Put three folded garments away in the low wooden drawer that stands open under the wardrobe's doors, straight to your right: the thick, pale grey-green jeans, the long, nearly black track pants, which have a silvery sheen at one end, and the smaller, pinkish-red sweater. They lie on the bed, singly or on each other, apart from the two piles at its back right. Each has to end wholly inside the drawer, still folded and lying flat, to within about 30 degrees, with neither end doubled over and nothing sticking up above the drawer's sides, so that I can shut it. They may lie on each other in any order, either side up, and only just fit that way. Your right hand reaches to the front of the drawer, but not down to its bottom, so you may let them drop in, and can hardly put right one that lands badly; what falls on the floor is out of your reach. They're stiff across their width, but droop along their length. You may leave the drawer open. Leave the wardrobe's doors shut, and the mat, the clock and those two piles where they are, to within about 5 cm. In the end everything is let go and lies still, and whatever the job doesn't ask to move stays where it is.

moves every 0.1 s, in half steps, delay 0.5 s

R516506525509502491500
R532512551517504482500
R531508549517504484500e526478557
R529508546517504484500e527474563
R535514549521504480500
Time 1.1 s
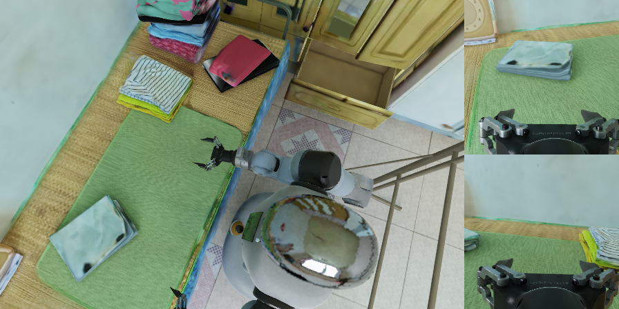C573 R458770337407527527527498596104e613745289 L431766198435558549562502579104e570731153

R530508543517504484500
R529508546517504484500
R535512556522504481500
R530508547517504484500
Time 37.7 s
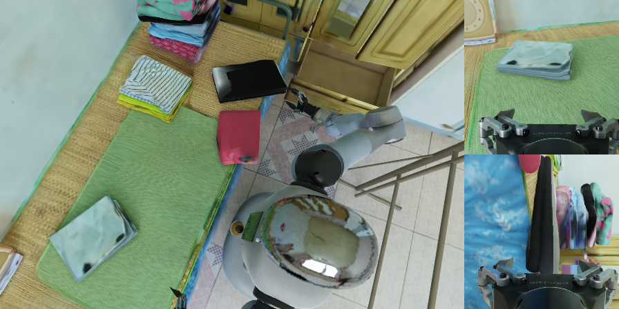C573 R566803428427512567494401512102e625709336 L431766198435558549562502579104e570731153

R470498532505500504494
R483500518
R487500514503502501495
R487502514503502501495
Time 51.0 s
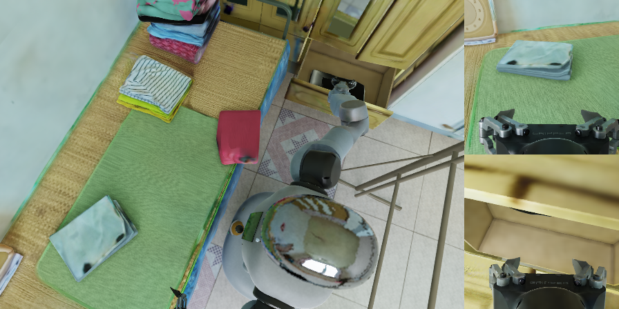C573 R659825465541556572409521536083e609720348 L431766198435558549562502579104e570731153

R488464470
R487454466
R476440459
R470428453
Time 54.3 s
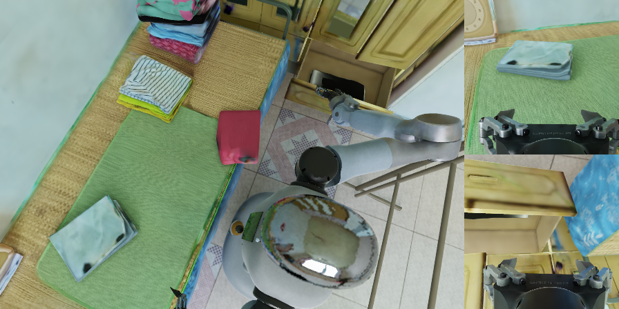C573 R611783425500560580403481514093e640673309 L431766198435558549562502579104e570731153

R437486459499494519505
R454490470500494513500e502512465
R460494467499496514500e502516458
R449494459499496519500
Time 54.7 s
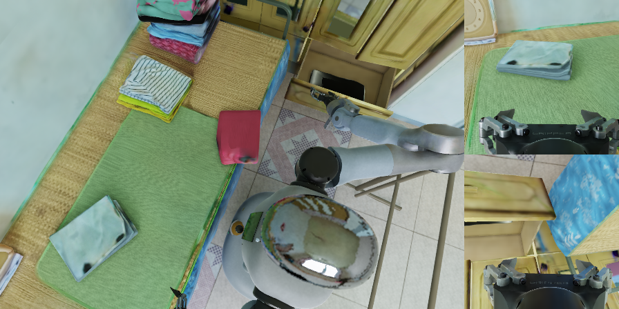C573 R601780419489559580405471509094e641674302 L431766198435558549562502579104e570731153

R435492451498494522500
R459496465499496514500
R461498464497496515500
R452500453497496520500
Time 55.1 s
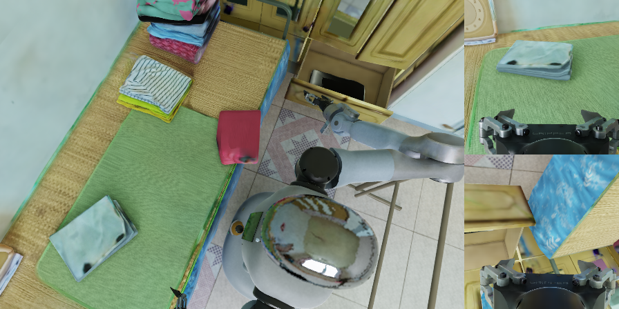C573 R592777412481557580408461506099e642675295 L431766198435558549562502579104e570731153

R445500443496496522500
R462500463497498515500
R464502463496498514500
R457504450494498519500e499492494
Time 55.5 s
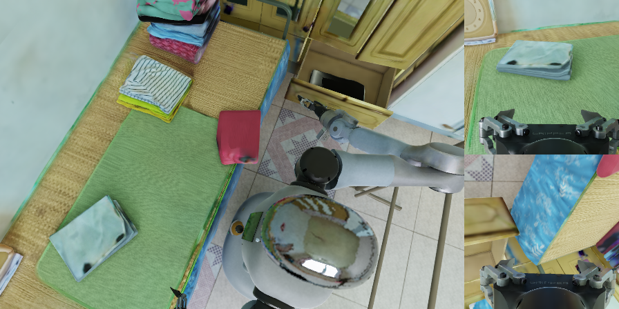C573 R583776405471555578413450503099e642676289 L431766198435558549562502579104e570731153

R451508438493498522500e499490494
R468506458496498514500
R470508457494500514500
R464510446494500519500
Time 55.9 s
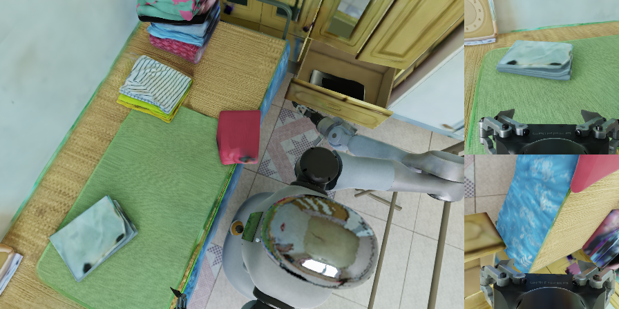C573 R574776396463553576420441502099e641676284 L431766198435558549562502579104e570731153

R454512436492498523500e499496503
R470508457494498514500e503486523
R475512457493498513500
R470516444492500518500
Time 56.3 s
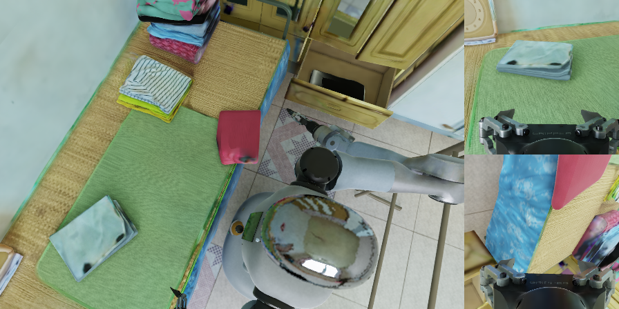C573 R567777387456550574427431503099e641676282 L431766198435558549562502579104e570731153

R465520435489502522500
R476514456492502515500e503500519
R477514458494500514500e504500529
R472520443491498516500
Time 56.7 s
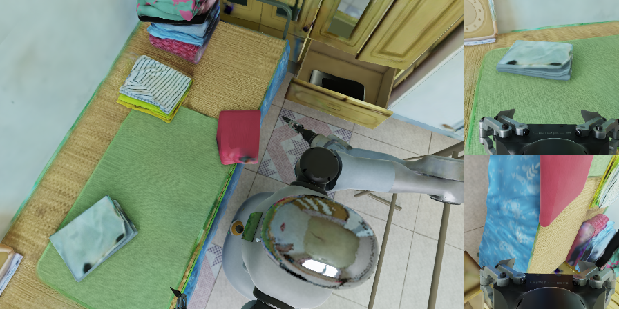C573 R560779377449547572436423505099e641676282 L431766198435558549562502579104e570731153

R471526434488502520500
R481516456493502513500
R481516456493500513500e503512519
R472516444492500518500e504518525
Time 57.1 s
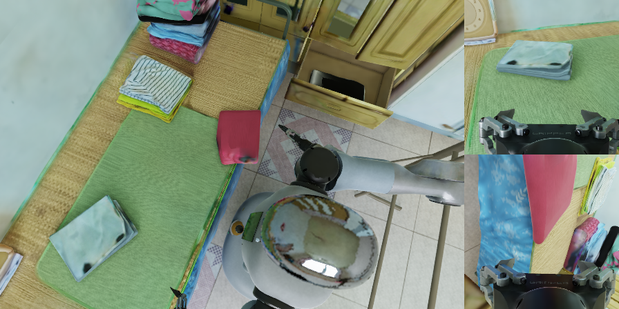C573 R554782367443544569447416509099e641678281 L431766198435558549562502579104e570731153

R469526433488500520500
R479518457491500514500
R479516457493502513500
R473516446492502518500e499532512
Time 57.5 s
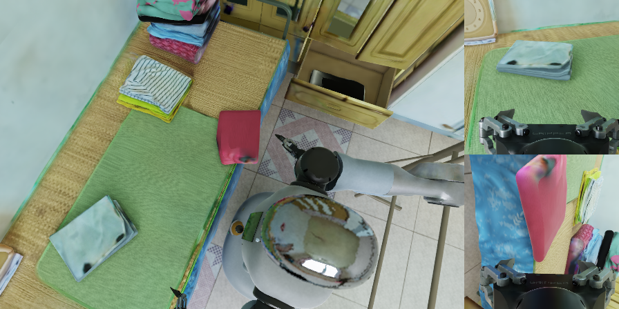C573 R550785356439541568457411515099e641681280 L431766198435558549562502579104e570731153

R470522435490500519500e499538519
R478518455493498513500
R483516464494500510500
R484512466494502510500
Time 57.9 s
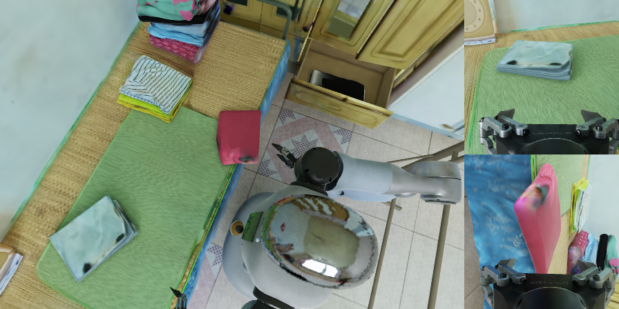C573 R544789346434538565467408520099e641685282 L431766198435558549562502579104e570731153

R484512466494502510500e498526517
R486510474496500509500e499522528
R488508477497498506500
R492508481497500506500
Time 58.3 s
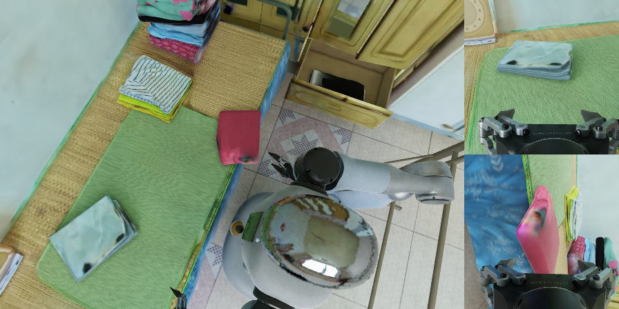C573 R539792336430534563477406525099e641691284 L431766198435558549562502579104e570731153

R492506486
R493506488497500504500e500514516
R492504486497500504500e500512521
R491504484498500505500
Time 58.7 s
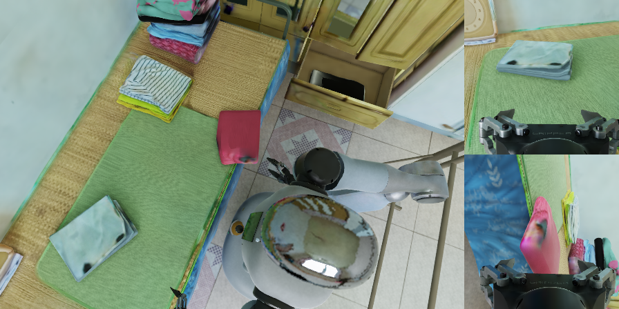C573 R537794330429531563483405528099e640695285 L431766198435558549562502579104e570731153

R496504488
R500504496
Re500500509
Re500500509
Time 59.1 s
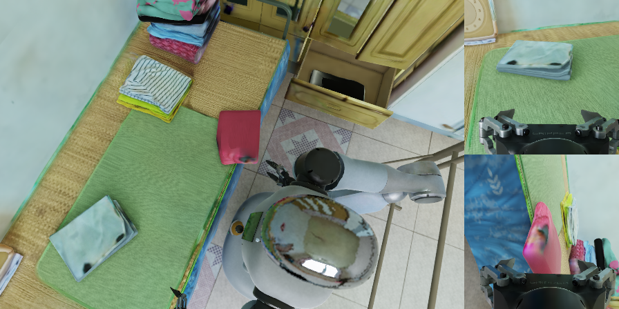C573 R535795328428530562486405529099e640697285 L431766198435558549562502579104e570731153

hold
hold
hold
R489520508514498504500
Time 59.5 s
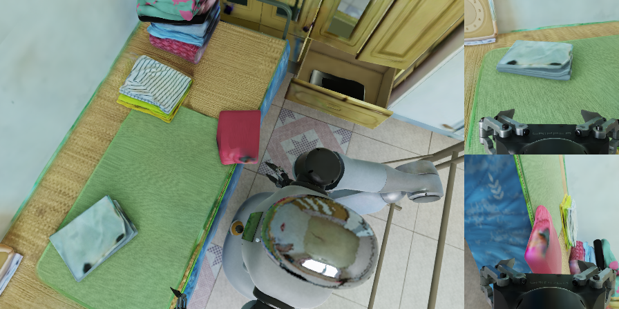C573 R535795327428529563488405530099e640698286 L431766198435558549562502579104e570731153

R476542519529496507500
R468554529534496509500
R465554532532496508500
R458536541522498507500e461582525
R454516545512500505500e471558536
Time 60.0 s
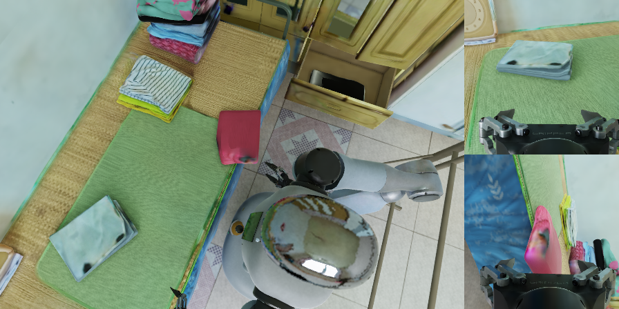C573 R534796327427526563489404526099e638703286 L431766198435558549562502579104e570731153

R451502540506498506495
R460502535503500505495
R469502530505500504500
R483500518
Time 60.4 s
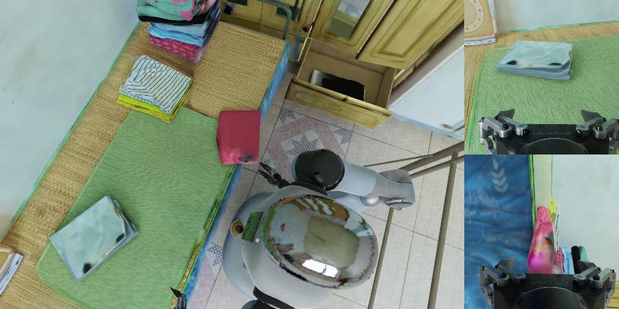C573 R527805334424508565495400505099e631720286 L431766198435558549562502579104e570731153

R486500516
R486500516501500502500
R483498518
R488500516503500501500
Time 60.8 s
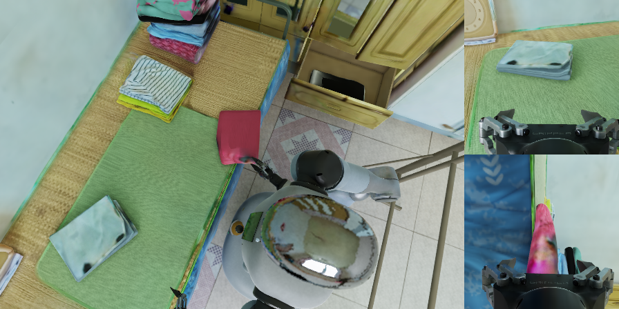C573 R518805340424502565499400502095e627728290 L431766198435558549562502579104e570731153

R490500515
R490500515503500501500
R489500513e492512515
R490500512e492510515
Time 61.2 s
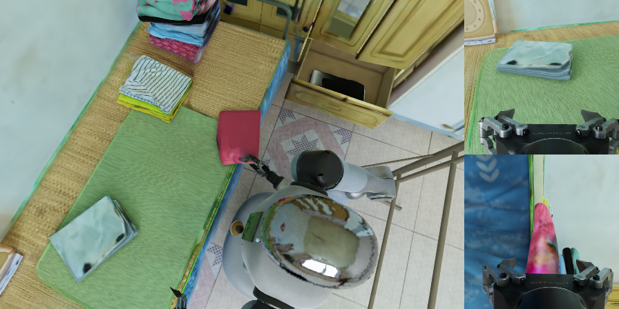C573 R515805343424501564500400501095e625731291 L431766198435558549562502579104e570731153

R494500506501500502460
R498500501501500502460
R500500500500500500460
R500500500500500500460
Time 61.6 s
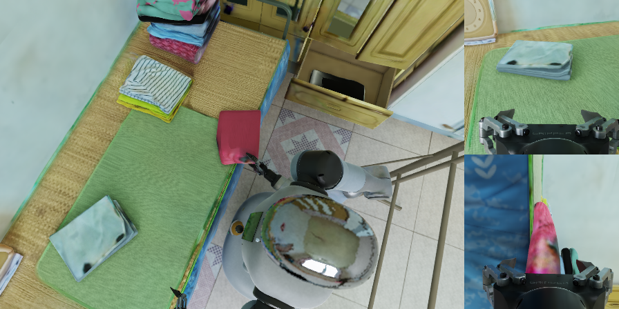C573 R513805346424500565500400500095e624733293 L431766198435558549562502579104e570731153

R499500498500500500460
R500500500500500500460
R500500500500500500460
R500500500500500500460
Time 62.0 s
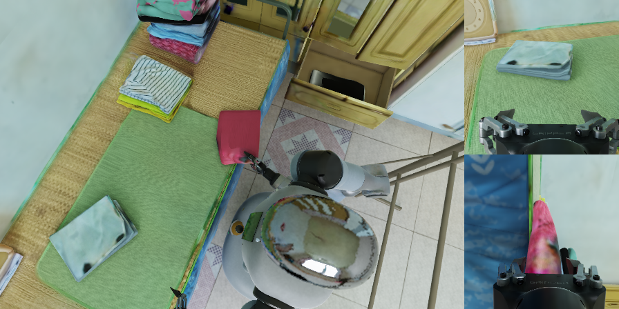C573 R512805346424498564501400499054e623734294 L431766198435558549562502579104e570731153

hold
hold
hold
hold
